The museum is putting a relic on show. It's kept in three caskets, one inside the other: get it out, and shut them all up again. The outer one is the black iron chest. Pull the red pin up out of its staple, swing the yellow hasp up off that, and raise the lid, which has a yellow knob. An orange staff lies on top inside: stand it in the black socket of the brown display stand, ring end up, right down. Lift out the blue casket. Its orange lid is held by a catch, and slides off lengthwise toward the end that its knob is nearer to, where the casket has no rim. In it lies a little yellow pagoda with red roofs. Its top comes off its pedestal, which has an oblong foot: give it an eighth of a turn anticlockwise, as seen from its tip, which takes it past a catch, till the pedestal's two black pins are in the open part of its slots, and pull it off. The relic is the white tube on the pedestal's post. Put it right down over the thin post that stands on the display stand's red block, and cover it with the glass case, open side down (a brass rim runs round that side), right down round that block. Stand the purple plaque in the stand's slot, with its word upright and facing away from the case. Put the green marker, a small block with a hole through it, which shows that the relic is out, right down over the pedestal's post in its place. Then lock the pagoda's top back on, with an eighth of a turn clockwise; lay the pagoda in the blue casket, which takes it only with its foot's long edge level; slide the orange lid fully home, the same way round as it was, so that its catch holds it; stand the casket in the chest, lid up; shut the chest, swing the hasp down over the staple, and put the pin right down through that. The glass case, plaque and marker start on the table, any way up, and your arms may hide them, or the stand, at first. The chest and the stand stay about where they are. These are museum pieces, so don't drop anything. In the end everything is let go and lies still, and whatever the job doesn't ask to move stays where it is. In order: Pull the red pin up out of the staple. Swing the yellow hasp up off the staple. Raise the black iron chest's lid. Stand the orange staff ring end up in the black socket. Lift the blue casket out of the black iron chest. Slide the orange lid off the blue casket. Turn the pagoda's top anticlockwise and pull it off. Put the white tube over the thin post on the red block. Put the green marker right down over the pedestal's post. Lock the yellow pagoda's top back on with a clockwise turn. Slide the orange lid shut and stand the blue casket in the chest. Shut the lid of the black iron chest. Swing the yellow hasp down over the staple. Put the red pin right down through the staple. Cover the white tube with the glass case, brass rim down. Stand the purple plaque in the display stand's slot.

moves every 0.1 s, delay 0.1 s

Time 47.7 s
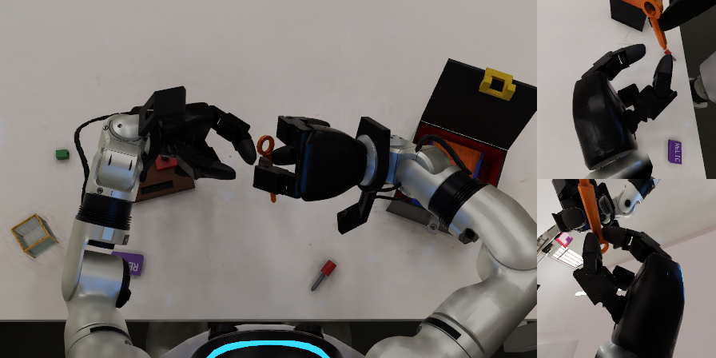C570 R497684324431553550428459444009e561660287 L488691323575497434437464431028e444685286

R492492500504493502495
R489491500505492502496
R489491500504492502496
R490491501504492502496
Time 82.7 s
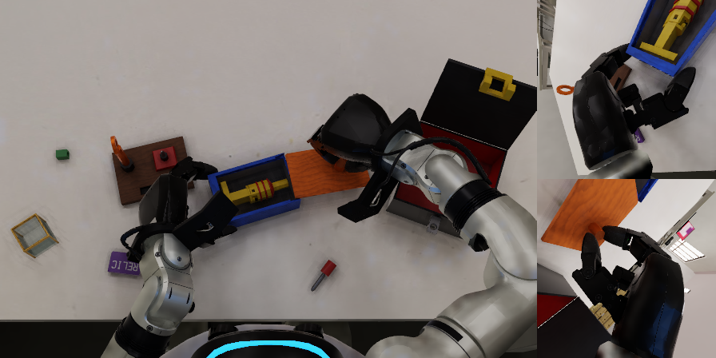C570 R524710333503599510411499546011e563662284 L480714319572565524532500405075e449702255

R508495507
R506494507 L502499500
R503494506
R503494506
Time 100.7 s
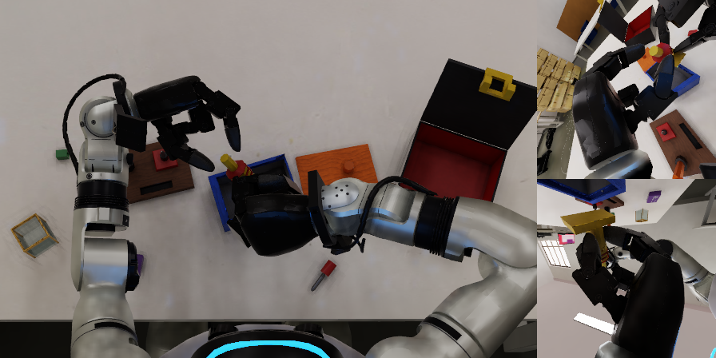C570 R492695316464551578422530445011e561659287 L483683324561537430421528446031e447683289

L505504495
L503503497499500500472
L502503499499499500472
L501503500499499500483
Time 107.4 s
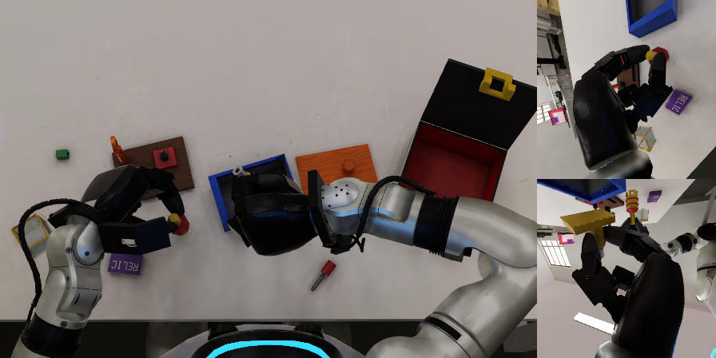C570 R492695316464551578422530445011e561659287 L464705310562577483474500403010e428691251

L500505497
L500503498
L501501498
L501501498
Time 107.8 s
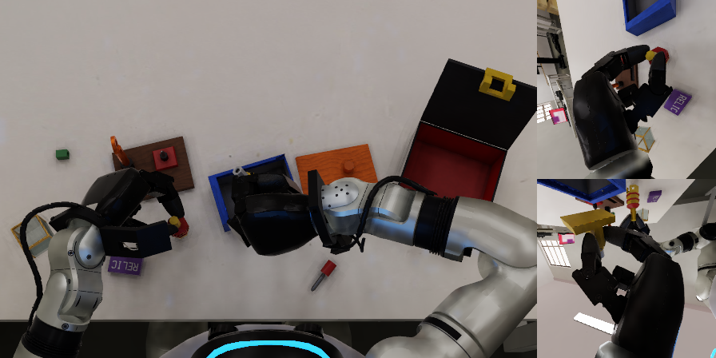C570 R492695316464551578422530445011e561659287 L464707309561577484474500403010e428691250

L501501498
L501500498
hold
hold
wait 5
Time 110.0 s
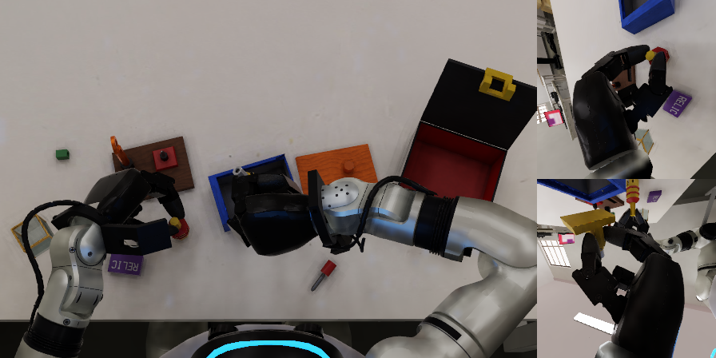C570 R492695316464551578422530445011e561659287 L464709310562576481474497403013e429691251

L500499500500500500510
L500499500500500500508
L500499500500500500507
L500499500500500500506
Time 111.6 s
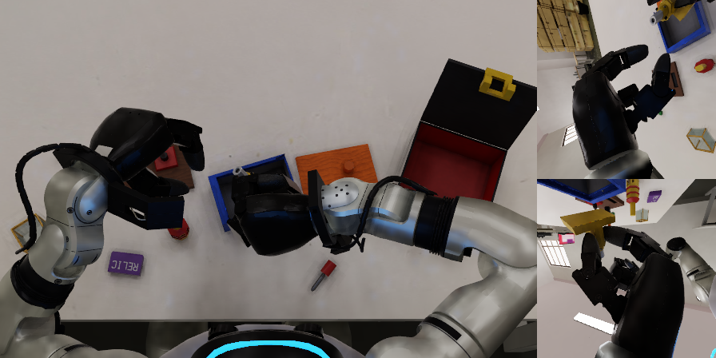C570 R492695316464551578422530445011e561659287 L473679317546588488446517418020e426681272

L516492511517511509505
L516499510517511509505
L515502510517510509505
L510503508513506507505
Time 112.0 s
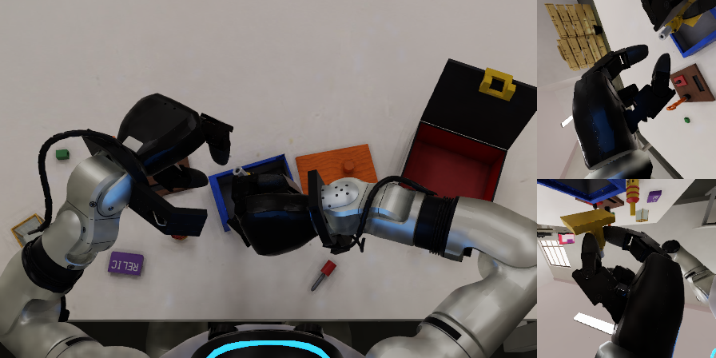C570 R492695316464551578422530445011e561659287 L480677318537593497431525432020e427678277

L506505508510504505505
L504506507508502504505
L503507507508502504505
L502507506507501504505
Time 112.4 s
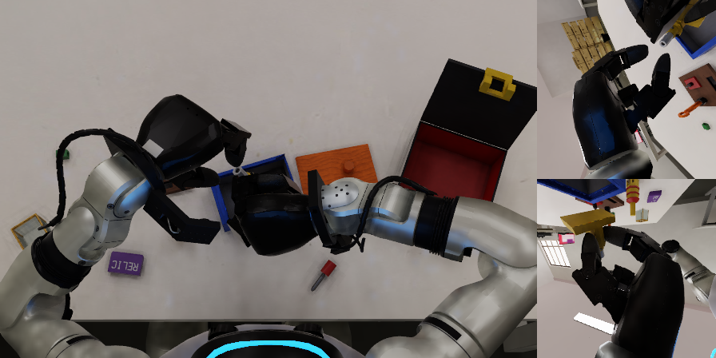C570 R492695316464551578422530445011e561659287 L483679319532595503424527441020e428679278

L502507506507501503505
L502506507506501503505
L502507507506501503505
L500504506505500502505
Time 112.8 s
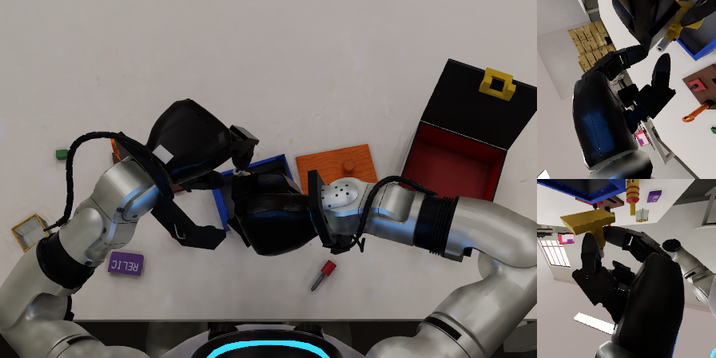C570 R492695316464551578422530445011e561659287 L485682319529596507421528445020e429679277

L499501506504499501505
L498500506503498501505
L498499506503498501505
L498499506503498501505
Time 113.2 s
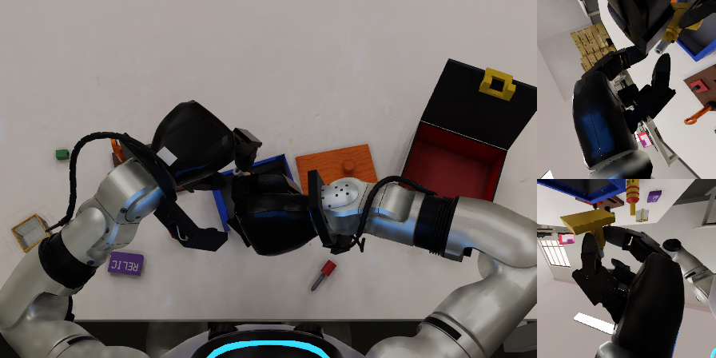C570 R492695316464551578422530445011e561659287 L485683319528596508420528447020e429680277

L498499506503498501505
L498499505502498501505
L499499503501499500505
L500499502501499500505
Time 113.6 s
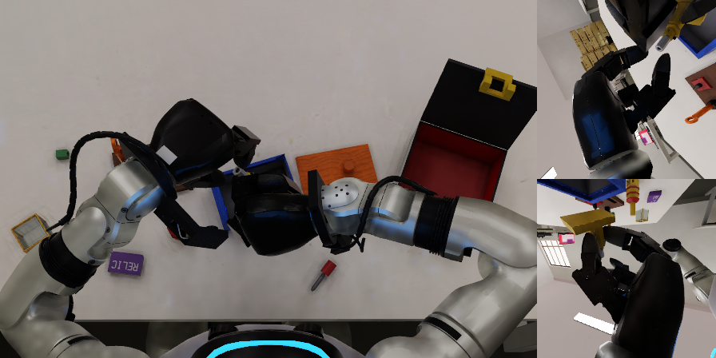C570 R492695316464551578422530445011e561659287 L485683320527596510421528446020e429680277

L500499501501500500505
L500499500501500500505
L500499500500500500505
L500499500500500500505
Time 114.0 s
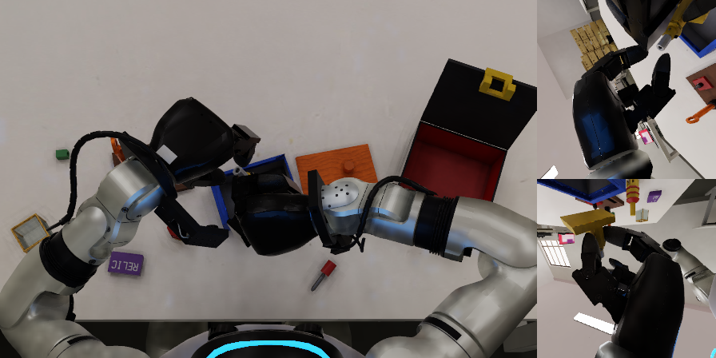C570 R492695316464551578422530445011e561659287 L485683321527596511421529446020e429680277

L502504500500500500505
L503509500500501500505
L503511501500501500505
L503512501500501500505
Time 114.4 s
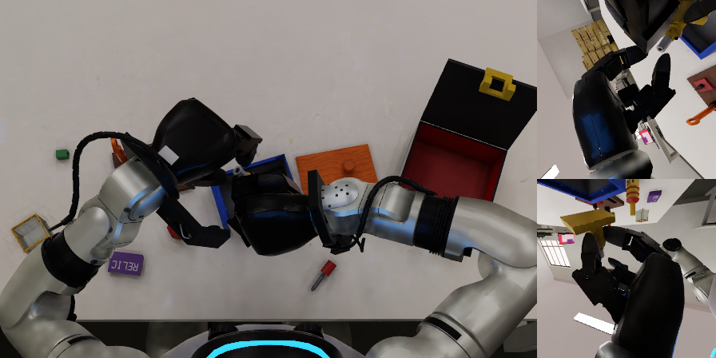C570 R492695316464551578422530445011e561659287 L485684321528595511421529447020e429680277

L502509500500501500505
L502509500499500501505
L502509500499500501505
L503510500499500500505
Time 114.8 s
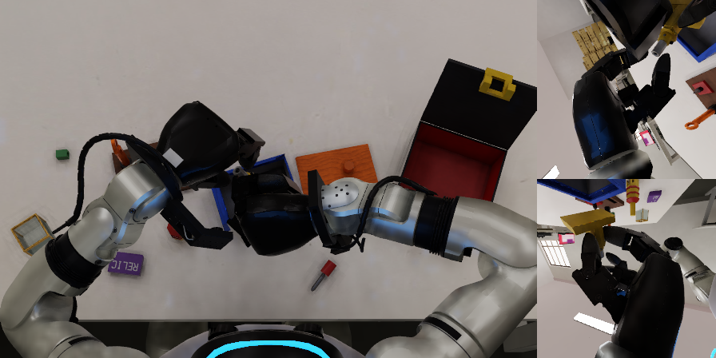C570 R492695316464551578422530445011e561659287 L486686321527596511420529447020e430681277

L502508500500500500505
L501506500500500500478
L500503500499500500478
L500503499499500500488
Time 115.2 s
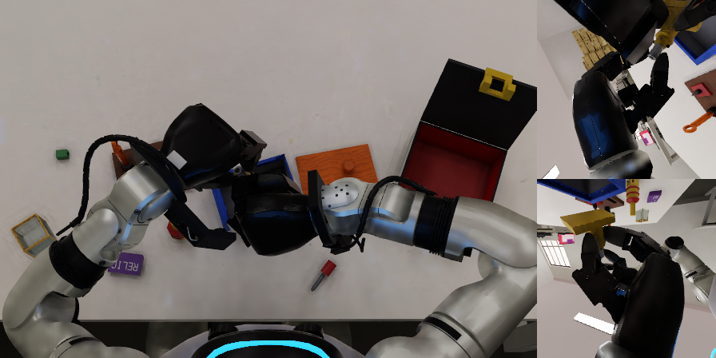C570 R492695316464551578422530445011e561659287 L487688322527595512420529447014e430682277

L500502499499500500492
L500502499499500500492
L500502499499500500492
L500502499
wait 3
L498496501
L495491502
L492486503
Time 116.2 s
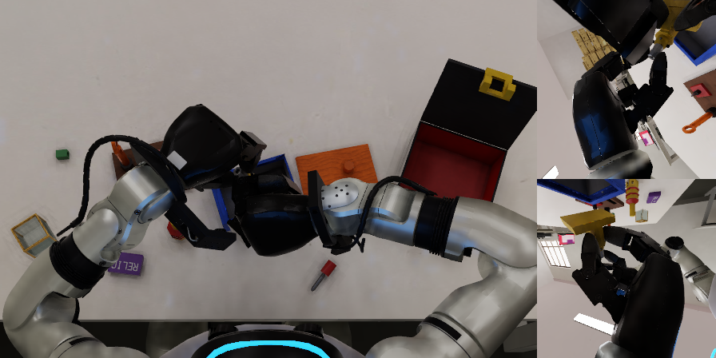C570 R492695316464551578422530444011e561659287 L487688321527596512420529448012e430682277

L490482505
L487480512500497502492
L485480519500495504492
L482483526502491508492
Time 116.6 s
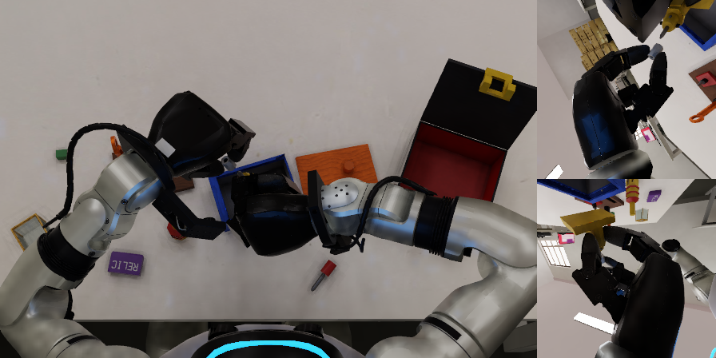C570 R492695316463551578422529445011e561659287 L483683325523596513420526446012e429678278

L478488530502488511492
L484493521502491508492
L481500520503489509492
L478504520504487511492
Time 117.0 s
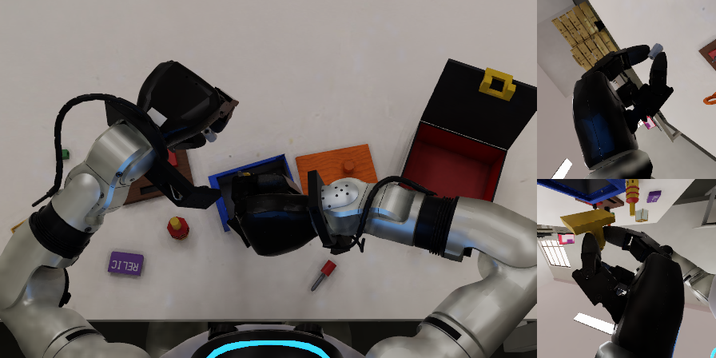C570 R492695316464551578422530444011e561659287 L477681332511598516424519438012e429673282

L474509521505485515492
L473513519506485516492
L472520514506485516492
L472524511507484516492
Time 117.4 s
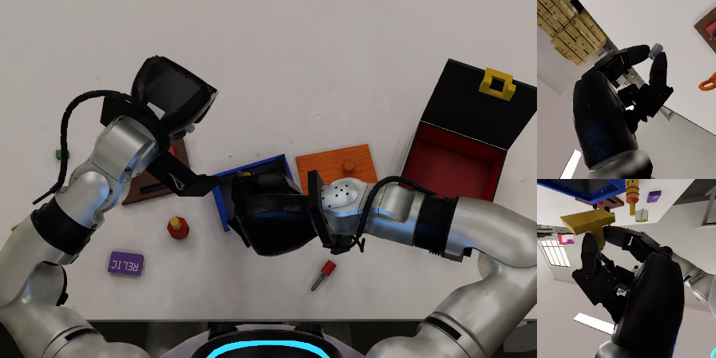C570 R492695316464551578422530445011e561659287 L469686338492598519432508427012e429673282

L476527506506486514492
L481523502507489511492
L487518500506493508492
L490512501506494506492
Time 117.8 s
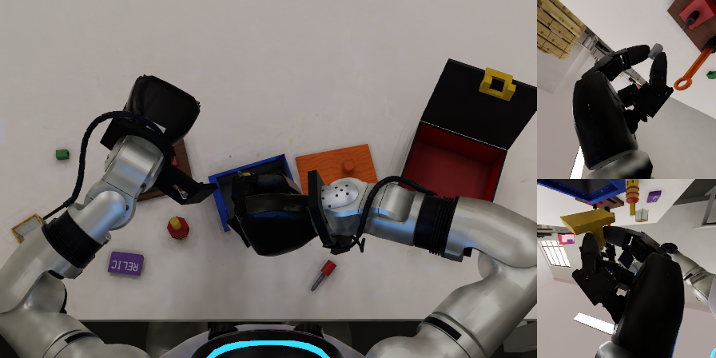C570 R492695316464551578422530445011e561659287 L460698338473594518443500418012e428676280

L494505502505496504492
L496505502504497503492
L497505503504499502492
L498505503504499502492
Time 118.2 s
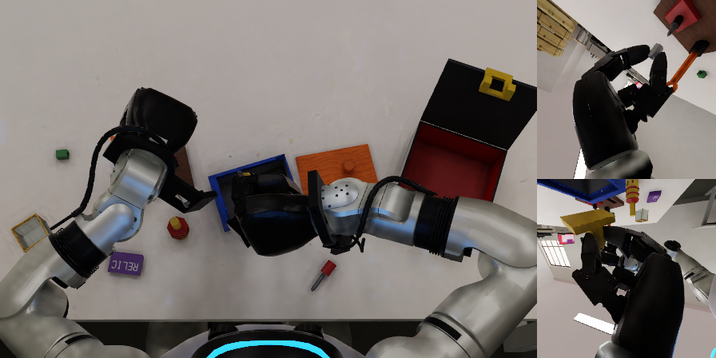C570 R492695316464551578422530445011e561659287 L458702337467593519447499415012e428679278

L497503503503499502492
L498503503503499501492
L497503503503499501492
L497503503503498501492
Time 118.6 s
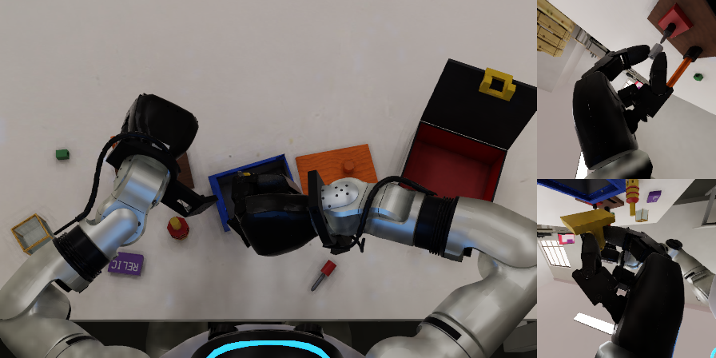C570 R492695316464551578422530445011e561659287 L458706337466592519447498415012e429680277

L498500503503499501492
L499498503503499501492
L499497503
L499497503
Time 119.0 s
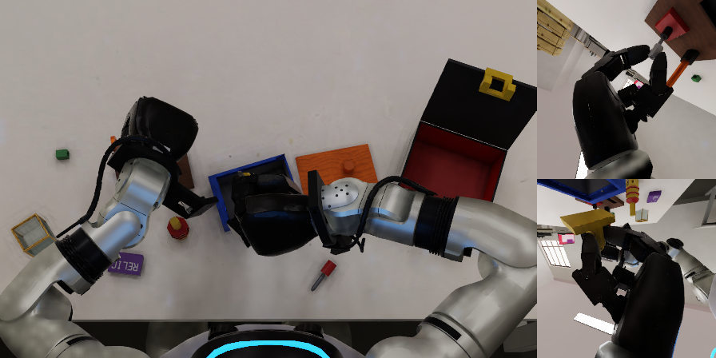C570 R492695316464551578422530445011e561659287 L457707337465592520448499414012e429681277

L499497502
L499497502
L499497502
L499497502
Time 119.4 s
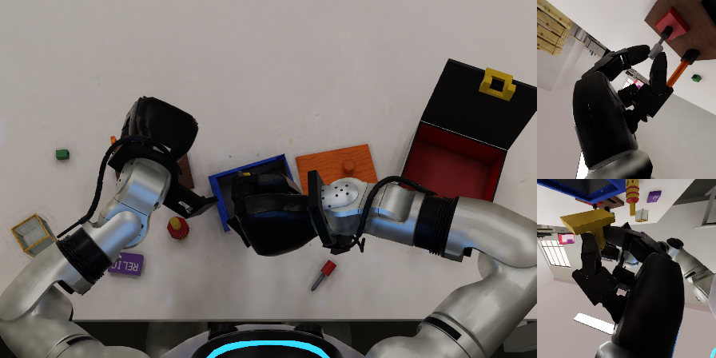C570 R492695316464551578422530445011e561659287 L457707337464591520449499414012e429681277

L500497502
L500498501
L500498501
L500498501
hold
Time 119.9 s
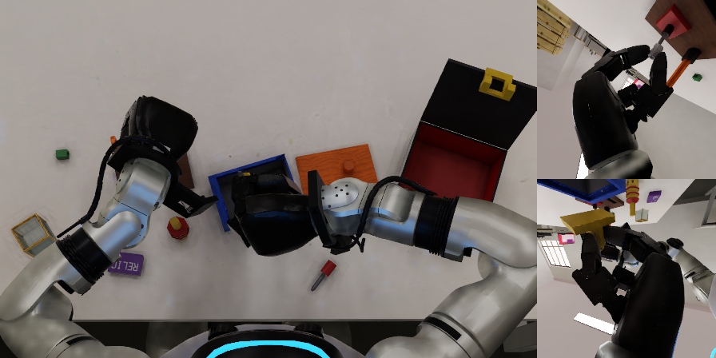C570 R492695316464551578422530445011e561659287 L457706337464591521449499414012e429681277

L500499501502500500492
L501499501503500501492
L501499501504500502492
L502501499504501502492
L503502498
L503503498
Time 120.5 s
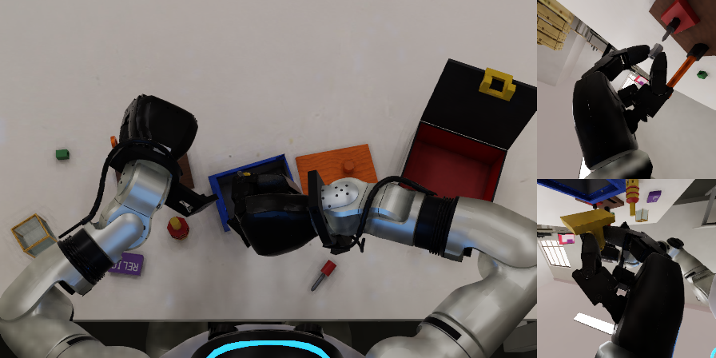C570 R492695316464551578422530445011e561659287 L457705338462589525449503414012e429681277

L502504499
L502506498
L501508498
L501509498
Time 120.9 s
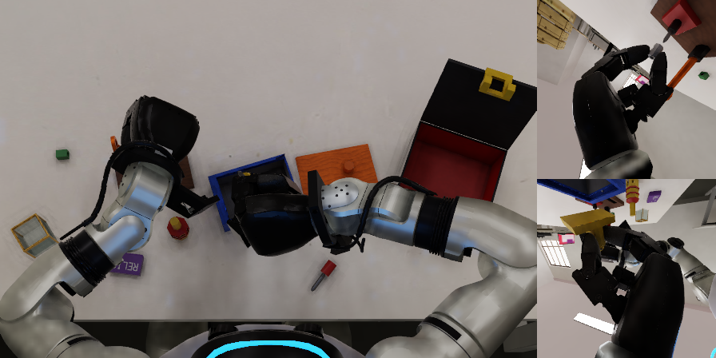C570 R492695316464551578422530445011e561659287 L457706338462589527448504414012e430681277

L501510499
L500511499
L500510498
L500513496497500501492
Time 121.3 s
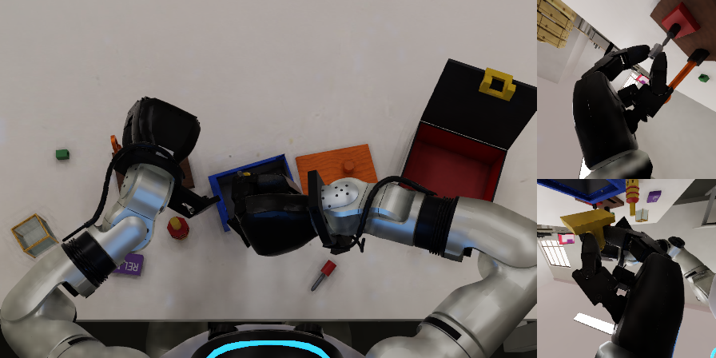C570 R492695316464551578422530445011e561659287 L458707339463588529448506415012e430682276

L500516495496500501492
L500517495496500501492
L499514495496500501492
L499508497
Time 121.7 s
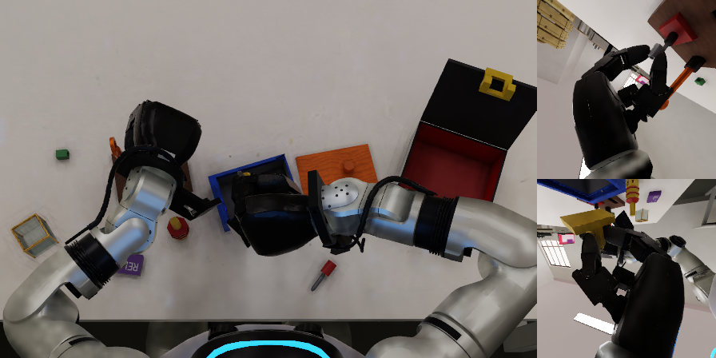C570 R492695316464551578422530445011e561659287 L458709339463588528448505414012e431683276

L500508496
L500508496497500500492
L500508496497500500492
L500508496497500500492
L500500500500500500492
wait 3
L500497499
L500493499
L500489499
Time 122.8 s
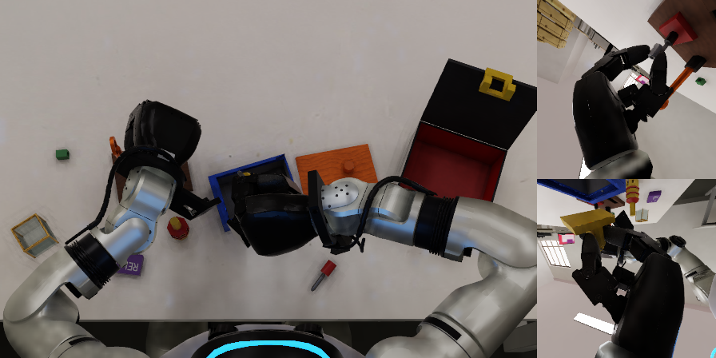C570 R492695316464551578422530445011e561659287 L458709339462588528449505414012e430683276

L501487500
L503491500
L503495500
L502498500
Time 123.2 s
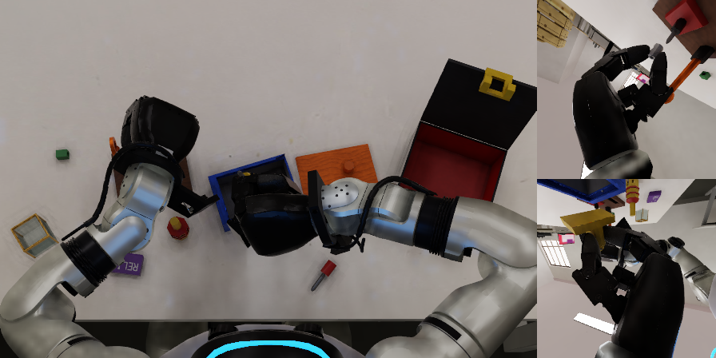C570 R492695316464551578422530445011e561659287 L457706339461588528449505414012e430682277

L502498500
L502499499
L502498499
L502499499
hold
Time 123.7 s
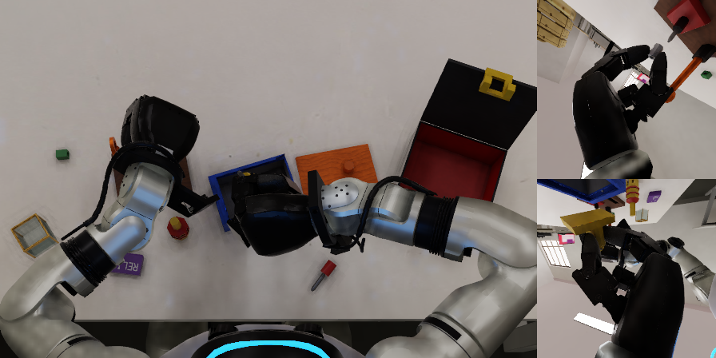C570 R492695316464551578422530445011e561659287 L457705339462588529448505414012e430682277

hold
hold
hold
L500500498498500500492
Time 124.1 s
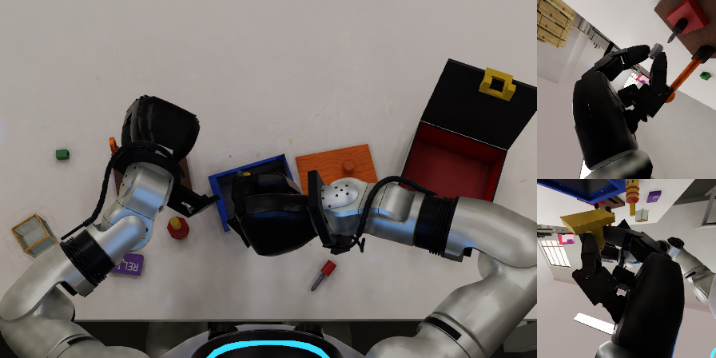C570 R492695316464551578422530445011e561659287 L457705339462588528448505414012e430681277

L499500496496500499492
L499501494495500499492
L499501493495500499492
L500503495497500499492
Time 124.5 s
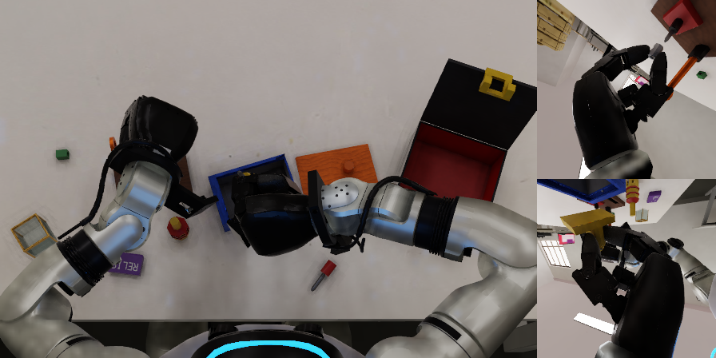C570 R492695316464551578422530445011e561659287 L457705338463590524449502414012e429681277

L500505498
L500507499
L500507500
L499508499
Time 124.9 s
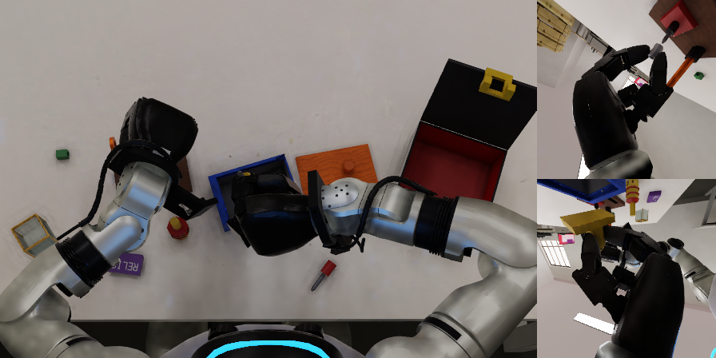C570 R492695316464551578422530445011e561659287 L457706337464590523449502414012e429681276

L500508499
L500510499
L499511499
L498510499
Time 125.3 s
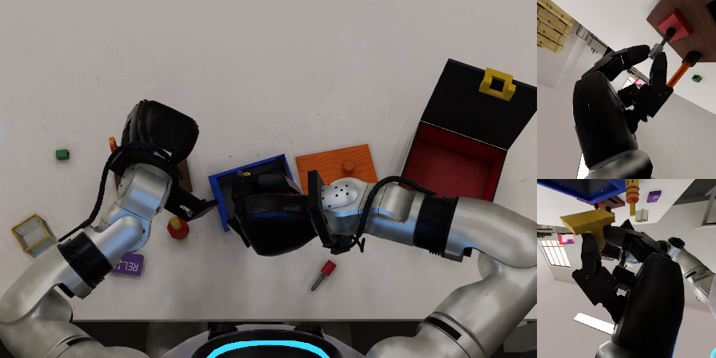C570 R492695316464551578422530445011e561659287 L457708337464591523449501414012e429682276

L500510500
L499510500
L499509500
L499506500
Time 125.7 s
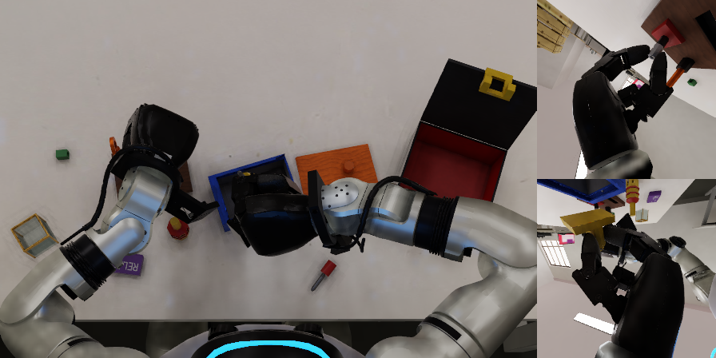C570 R492695316464551578422530445011e561659287 L457710337465591522449501414012e430682276

L499504500
L499504499
L499504499
L500504499
L500504499
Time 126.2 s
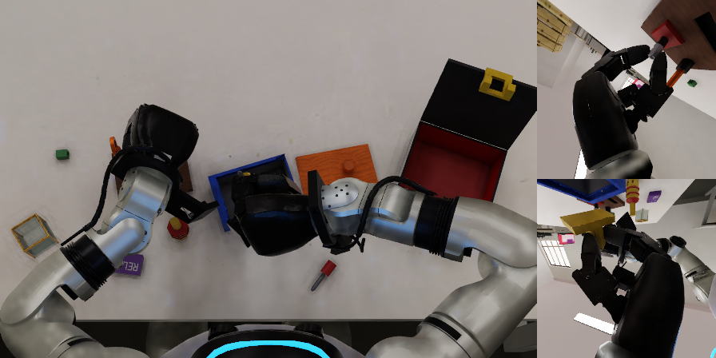C570 R492695316464551578422530445011e561659287 L457710337465591523449502414012e430683275

L500500500500500500492
hold
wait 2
L500501500500500500518
L500501500500500500518
